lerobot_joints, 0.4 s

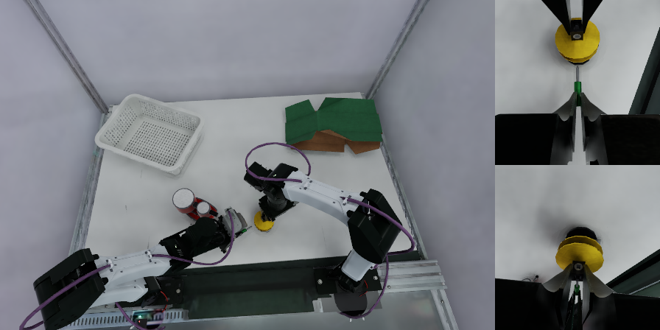R joints 46 99 72 -65 6 110, 203 -72 71, 4 -8 -100, -90 -44 1, 17. L joints -60 69 18 26 4 3, 159 20 66, 39 -80 -45, -90 -43 0, 9. Camera -85 13 959, 48 -3 -88, -6 -100 0
{"right_j1.pos": 46.3, "right_j2.pos": 98.6, "right_j3.pos": 71.8, "right_j4.pos": -64.7, "right_j5.pos": 5.5, "right_j6.pos": 109.9, "right_grip.pos": 19, "left_j1.pos": -59.6, "left_j2.pos": 69.4, "left_j3.pos": 17.6, "left_j4.pos": 25.5, "left_j5.pos": 3.8, "left_j6.pos": 3.1, "left_grip.pos": 10}

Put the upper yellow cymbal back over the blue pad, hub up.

{"right_j1.pos": 46.3, "right_j2.pos": 98.6, "right_j3.pos": 71.8, "right_j4.pos": -64.7, "right_j5.pos": 5.5, "right_j6.pos": 109.9, "right_grip.pos": 0, "left_j1.pos": -61.0, "left_j2.pos": 73.7, "left_j3.pos": 20.9, "left_j4.pos": 28.6, "left_j5.pos": 1.6, "left_j6.pos": 1.4, "left_grip.pos": 0}
